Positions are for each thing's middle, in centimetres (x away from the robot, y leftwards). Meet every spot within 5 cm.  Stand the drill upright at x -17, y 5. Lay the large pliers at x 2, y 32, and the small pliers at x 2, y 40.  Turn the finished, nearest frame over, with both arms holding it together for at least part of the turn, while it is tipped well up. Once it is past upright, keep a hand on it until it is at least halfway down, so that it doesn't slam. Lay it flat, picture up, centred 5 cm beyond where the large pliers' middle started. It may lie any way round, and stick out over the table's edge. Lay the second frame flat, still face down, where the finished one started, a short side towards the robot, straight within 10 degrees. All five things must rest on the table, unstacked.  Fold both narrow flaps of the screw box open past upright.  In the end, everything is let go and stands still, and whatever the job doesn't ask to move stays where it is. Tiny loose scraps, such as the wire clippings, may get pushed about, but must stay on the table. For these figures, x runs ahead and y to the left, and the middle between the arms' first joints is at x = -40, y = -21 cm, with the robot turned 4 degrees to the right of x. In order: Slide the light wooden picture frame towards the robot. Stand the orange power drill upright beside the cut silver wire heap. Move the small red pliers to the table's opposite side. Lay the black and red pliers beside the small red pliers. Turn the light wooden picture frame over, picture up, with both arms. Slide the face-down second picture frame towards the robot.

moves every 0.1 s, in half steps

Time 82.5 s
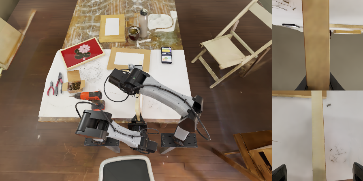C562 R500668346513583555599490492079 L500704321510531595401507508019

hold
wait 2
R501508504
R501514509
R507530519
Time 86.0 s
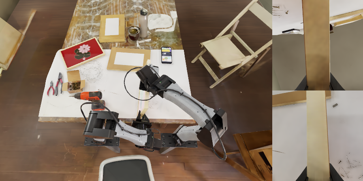C562 R513681356488581557597523489019 L504703323504529596403476511019

R536518505500500525490 L513512506499500529490
R524518503498498518490 L510512503500500521490
R510516503498498508490 L504512501499498510540
R502514501 L499512502498498506540
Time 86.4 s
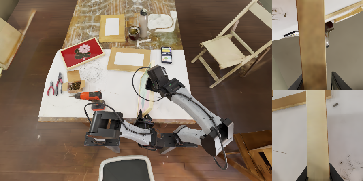C562 R518682356480580557594531490019 L506703324502527596407465512044

R497510501 L498512499497498501535
R499504504 L496516499494496498509
R500504506501506504490 L494518498492494498500
R500504506501508504490 L494518498493494496500
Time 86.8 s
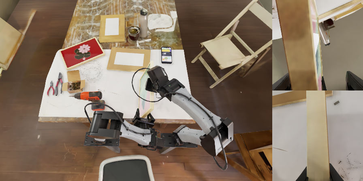C562 R517683355479580556595531492019 L506703324502526597408463512065

R500502506501508504490 L494518498493494496500
R500498506501506504490 L494516498493494496500
R501498504501506503490 L496512499493496496500
R501500504 L498508499495498496500
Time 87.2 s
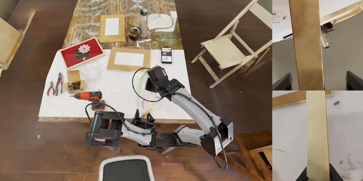C562 R517683356479580556594532490019 L506705324501529596407464511065

L499500491494498500500
L498492487491500501500
L502482467482500498500
L505470451472500495500
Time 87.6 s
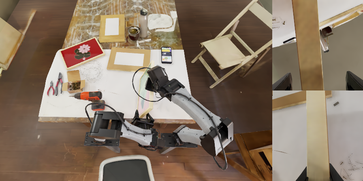C562 R517683356479579557594533489019 L505704322498534594408462512065

L507462437463502490500
L507462433459500489500
L503472444466500494500
L501484458474500496500
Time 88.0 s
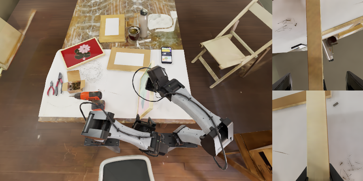C562 R518683356480579557594532489019 L506699313499549587407467518065

L498492474482500496500
L499490483490500497500
L499488489495502496500
L503488490497502495500
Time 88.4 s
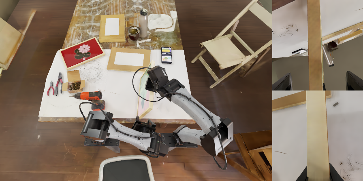C562 R518683356480579557594532489019 L506699312497554584407467518065

L502488492497504495500
L502488492
L502488494
L503492497
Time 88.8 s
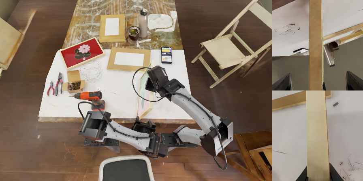C562 R518683356480579557594532489019 L506698311500554584407470519065

L503496499
hold
hold
hold
R505490497502500501490 L503490499496494492500
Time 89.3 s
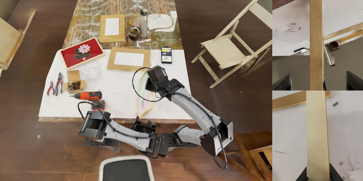C562 R518683356480579557594532489019 L506697311500555584407470519065

R512478495506500500490 L508480496493488481500
R535460494510500501490 L513464493485476462506
R559444493515500500490 L515452492480464445506
R594446496514502502490 L514442494474450431506
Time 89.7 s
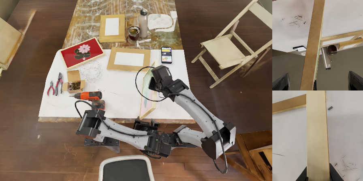C562 R524680356482578560594532487019 L509690309503560580401489512071

R609458501511502504490 L513440500469440425500
R615482501507500504490 L506444508466432422500
R608500498503494505490 L501448511465428424500
R597508499500490506490 L496454518464424428506
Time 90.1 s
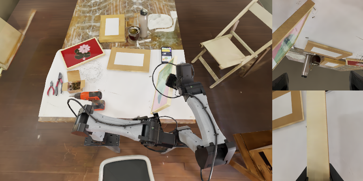C562 R548678359489576565591534476019 L510678310505571570406527480075

R586508500501486509490 L495460522463422430506
R566518498505484516490 L493466529465418432505
R548532494509480526490 L492470533464416434500
R528548492509478537490 L491478541465414439505
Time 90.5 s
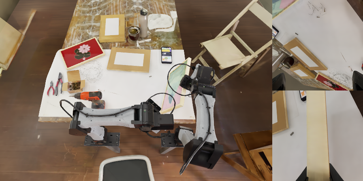C562 R566683359488575566588539472019 L509671317506581559436548440081

R518550489511476543490 L492482546466412441500
R512548489516476549490 L489490555467410444500
R509544490519476554490 L490496560467410444500
R508552488518476556490 L488502572469408444506
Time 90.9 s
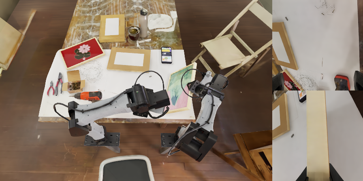C562 R576692358473566570578557475019 L506668328504587549485549414085

R509560486516478555490 L489504581471408445506
R503560484515480553490 L486508590473408445505
R499558483514482548490 L488512597475408446500
R490546484511482537490 L486516611477410447505
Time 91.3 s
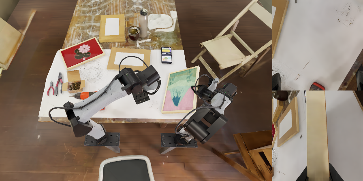C562 R583700357456552573562577482019 L500668344507590542540536416092

R484534484508486528490 L486520624478410445500
R481524488507486513514 L478526642480414445500
R485520489503490503514 L475528653482416444500
R488530490500492494526 L470532662487426448500
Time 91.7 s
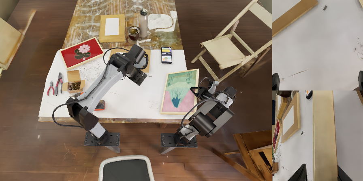C562 R583704356452550572560579485036 L494670369513590542582514444095

R488534490501494492515 L467534664490436451500
R488542490499494489523 L465542663495448456500
R486546491497494489517 L463548664498458460500
R482552492496494486525 L460558661501468465500
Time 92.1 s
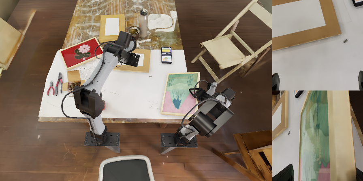C562 R585710356458555572567572484062 L487673394518586548595498468095

R475556494496494486517 L456566660503472470500
R469556492495494490520 L445574653504478474500
R467554492494496492513 L436580650505480477500
R468546490492496498507 L422588641507482479500
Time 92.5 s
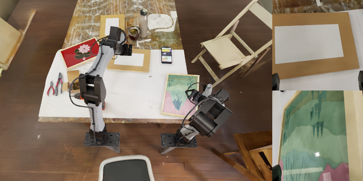C562 R585720356467563571578560484092 L475684423522579557597486483095

R469536490493496502500 L415594637507482479500
R485522489496494507500 L407606622504486482500
R499514489497494510500 L404614612503490484500
R519502487501494511500 L411624589502494488500
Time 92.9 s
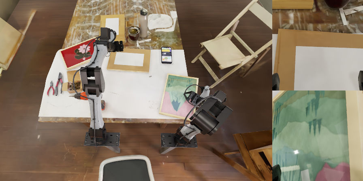C562 R585725354467567567578559479093 L459699443522574563597479491095

R542484494506494506500 L423630572501500492500
R539450496509488497500 L455602542497504495500
R526430489506484489500 L480574523497506497500
R511406485503480478500 L491556514
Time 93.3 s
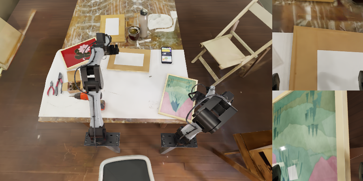C562 R590719351465569563578559479093 L451713449522575562597478492095

R508386482503478465500 L493554515
R509402486503480465500 L493574510
R506432489503484471500 L492600499493502496500
R501468492500488485500 L490610493489500496500
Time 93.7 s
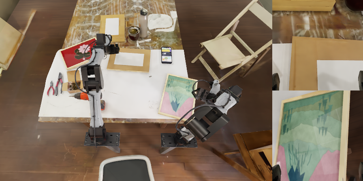C562 R592705349472574561588546485093 L451714453523571566597478489095

R495484494500492494500 L489606488487500496500
R496488499501494496500 L487584488489500496500
R494488500 L487566489490500497500
R494486500 L487558489492500498500
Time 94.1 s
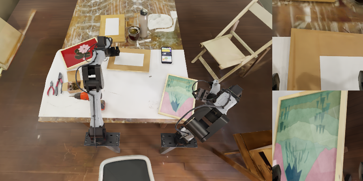C562 R593705348473576559589543485093 L451719452524572565597478490095

R491486501504496501500 L488556492492500498500
R493486502504496501500 L488556490490500497500
R495490503 L488556490490500497500
R494492505 L490550491492500498500
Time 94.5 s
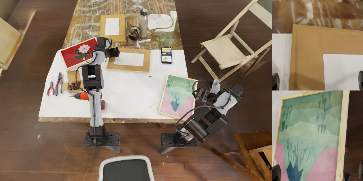C562 R592704348472576559589543487093 L450723452524573564597477490095

R495496503 L494536492
R496498501 L499514497
hold
L501494503
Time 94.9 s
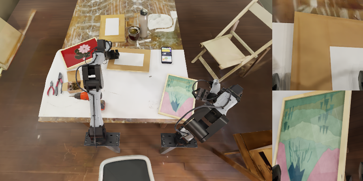C562 R592703348472575560589544487093 L450727451525574562597476490095

L501494503
L501494503
L499496502
L499496502
L499496502
L499496502
L499496502
L499496502
R499502516497498497500 L499496502
R497506535493496496500 L499496502
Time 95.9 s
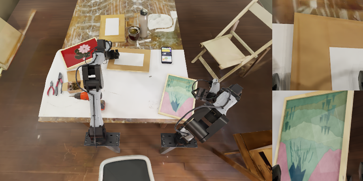C562 R591703350471575559590543490093 L450727451525574562597476490095

R492510571487496489500 L499496502
R491520596477500486500 L499496502
R473526617476506484500 L499496502
R467530630474512481500 L499496502
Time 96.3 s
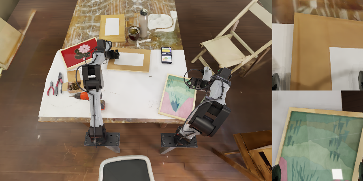C562 R585701368473580554594533498093 L450727451525574562597476490095

R452528632481518481500 L499496502
R446526630485522483500 L499496502
R433522619490524484500 L499496502
R425520619497526484500 L499496502
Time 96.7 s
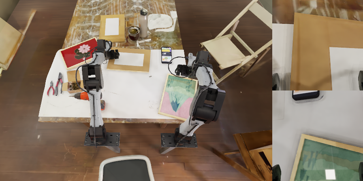C562 R570701391480582553597524498093 L450727451525574562597476490095

R413518611502526488505 L501496503
R406518605503528490505 L499496502
R401520595506528494500
R396518591509528497500
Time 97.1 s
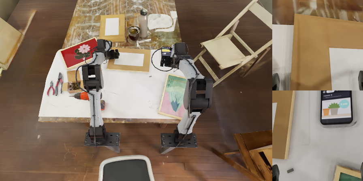C562 R548700409484579559598522497097 L450726451525574563597476490095

R389522580511526499500
R385524577510526501500
R387538580508524501500
R393548586510524503500
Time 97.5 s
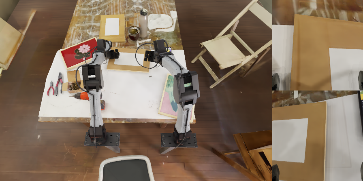C562 R523701422484574566597524496097 L450726451525574563597476490095

R427578586504522499500
R459600584499520497500
R494596559497518495500
R513582533499516496500
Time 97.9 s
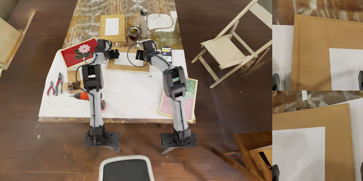C562 R512712432485573567597525493097 L450726451525574563597476490095

R519574519499514496500
R519582514499512496500
R520600504494512494500
R522610496490512493500
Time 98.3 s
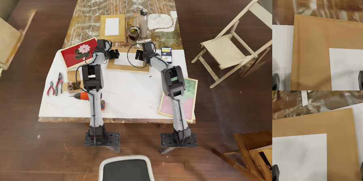C562 R511716436485569570596527493097 L450726451525574563597476490095

R524594491488510492500
R523576488490510493500
R522562490491510495500
R522558490491510495500
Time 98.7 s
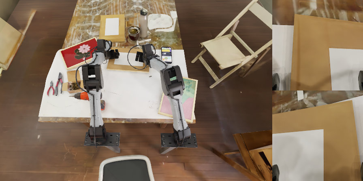C562 R511719436486570570596527493097 L450726451525574563597476490095

R522558490492510493500
R522558490492510493500
R519552491491508495500
R514536494493506496500
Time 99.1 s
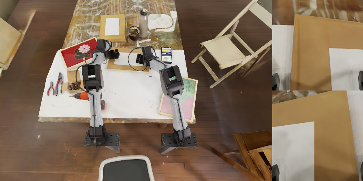C562 R513726435489573568596524489097 L450726451525574563597476490095

R509512499
R506498502
R502496501
hold
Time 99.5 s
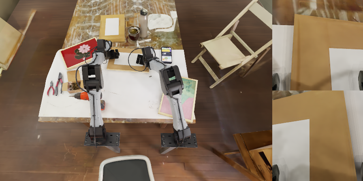C562 R514727434491573567596523488097 L450726451525574563597476490095

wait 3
R499496502
R499496502
R499496502
R497496501
R492496504 L511500497
R486496506 L522500496500498500500
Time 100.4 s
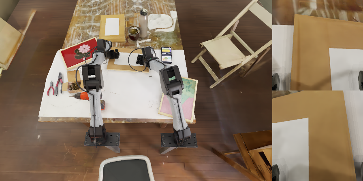C562 R514727434491574567597523487097 L450726451525574563597476490095

R460490506503494505500 L550500493499502497500
R435486507503490509500 L574500486498508493500
R413482498504482514500 L600500477496516486500
R399482489502476520500 L610500470493522481500
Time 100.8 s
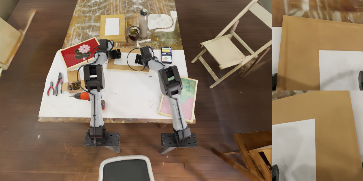C562 R511726435491574567597523488098 L453726452524574563597477490095

R394470490504472522500 L613500467493526477500
R384460489505470525500 L623498463491528474500
R387428494511470524500 L623498463491528474500
R387396500516470524500 L623498463491528474500
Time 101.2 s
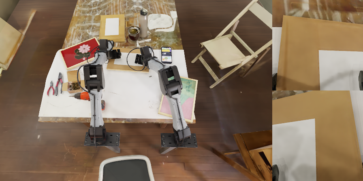C562 R511726434491574566597522487098 L453726452524573563597477490095

R387382498516470524500 L623498463491528474500
R389370499517470524500 L623498463491528474500
R394380498517472524500 L626500460491530474500
R400388498517474524500 L631502457489532474500
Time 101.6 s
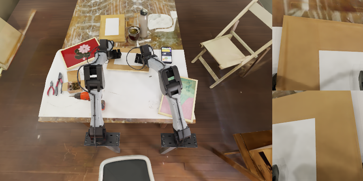C562 R511725434492576564597521487098 L454726452524573563597477490096

R401392488515476526500 L633502452489534474500
R403392476511478526500 L633502445487538475500
R410390461506482529500 L636502436485542474500
R413388449503486530500 L640502429485548474500
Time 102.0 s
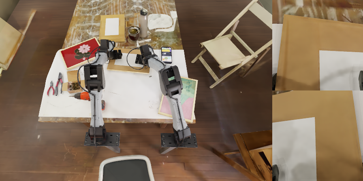C562 R513724430494580560597520483098 L456726450526574561596476488096

R414394435498490533500 L636500421484550476500
R412406428494492534500 L632500416483554476500
R411418424491494535500 L626500414483554476500
R411426422490496537500 L621496415484554476500
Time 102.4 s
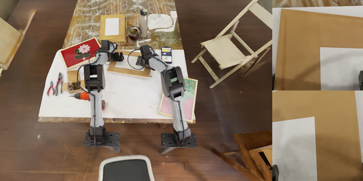C562 R515722420497586552594519473098 L459728444532578554595476478096

R411430422490500539500 L620494412484554476500
R413430422490500539500 L618494411484554476500
R416430427492502539500 L616492411484554476500
R417432430494504540500 L612494410483552476500
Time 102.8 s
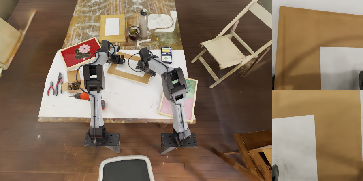C562 R514722407499591540590518461098 L463728437538581544591476466096

R421432431496506541500 L611494407483552476500
R423434432495506542500 L611494407482550478500
R424436434495508542500 L611494407482550478500
R426438437497508541500 L609494407482550478500
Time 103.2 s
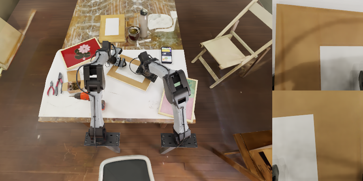C562 R514723394498595531584519450098 L466728430542584534586476455096

R428436437500510540500 L607494406482548478500
R428436437505512537500 L606494403482548478500
R430434442510516535500 L604494403479546479500
R433434445513518531500 L600494402479546479500
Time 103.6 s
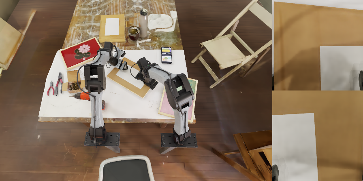C562 R512723380497597525578518440098 L470728422543587523579476444096

R437434459518520529500 L597492405479542479500
R443434469521520526500 L596492409479540479500
R449434484522518524500 L592492414481534479500
R453434496524516524500 L589492419481532479500
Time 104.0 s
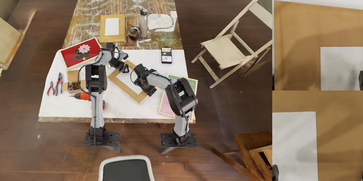C562 R510723370497597524572518433098 L473728417544589516573475436096

R455442509524512522500 L583492423481526479500
R457448518525510520500 L579492429479524479500
R459466525523506520500 L574492433479518479500
R461480530521504519500 L572492437480516477500
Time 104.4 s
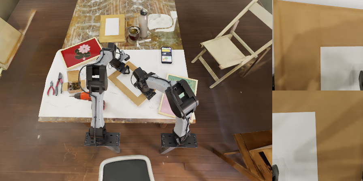C562 R509725366498597524568519429098 L474728414543589512569476432096

R471476524520502517500 L562490450483512480500
R479474514517500514500 L551488457485512483500
R497480495512500508500 L526486479491508489500
R514486477506500502500 L501484503499506496500
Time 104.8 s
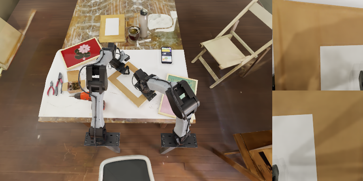C562 R510726365497597526567521428098 L474727413543590509569474432096

R515470478 L496472518504504495500
R515458478504500501500 L486466525506502500500
R511448493504494499500 L481468513504496501500
R504444508508488501500 L477470499499492502500
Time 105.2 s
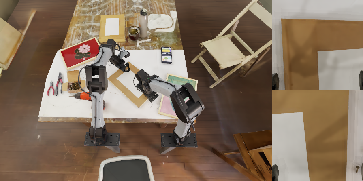C562 R513723361498597525567520428098 L475720415544589511567475430096

R498454533514476502488 L471482480496478505490
R492460552520464504488 L465484472496466505490
R494468572523446505482 L452484453495448509480
R495474582524434503487 L443486442493436510484
